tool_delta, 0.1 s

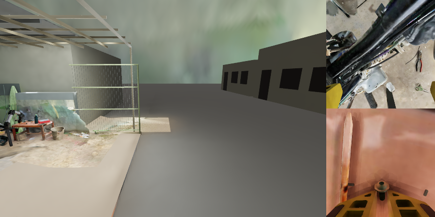R -3543 1160 3541, -22 97 -8, -29 2 96, 11. L -3995 868 2676, -38 90 21, 46 -1 89, 94. Camera 1173, 0 22 98, 100 0 0

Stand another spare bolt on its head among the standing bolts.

R506501485497501499512 L500500500500500500500
